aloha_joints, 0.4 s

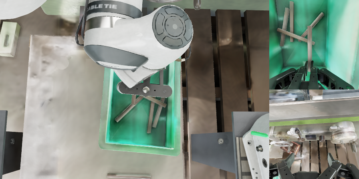R joints -2 -65 -10 -162 -5 126 -5, 346 -493 467, 49 2 -87, -4 -100 -4, 89. L joints -46 28 -22 -127 32 146 90, 199 -51 82, 8 10 -99, 7 99 11, 11. Camera 1 -7 809, 18 -5 -98, 0 -100 5
[-0.805, 0.491, -0.383, -2.222, 0.557, 2.551, 1.571, 0.13, -0.042, -1.136, -0.179, -2.827, -0.083, 2.202, -0.088, 1.00]

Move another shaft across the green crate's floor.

[-0.863, 0.409, -0.325, -2.284, 0.539, 2.616, 1.209, 0.00, -0.042, -1.136, -0.179, -2.827, -0.083, 2.202, -0.088, 1.00]
